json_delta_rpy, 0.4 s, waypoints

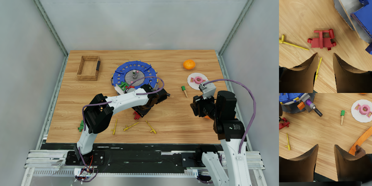R 218 -251 217, 77 33 -54, 40 -92 1, 36. L 247 9 59, 28 33 -90, 79 -62 2, 33. Camera -142 -3 941, 50 2 -86, 2 -100 -2

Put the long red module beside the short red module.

{"left": {"position": {"x": -0.3, "y": 11.6, "z": 3.8}, "rotation": {"roll": 3.7, "pitch": -1.6, "yaw": 2.0}, "grip": 0.38}}
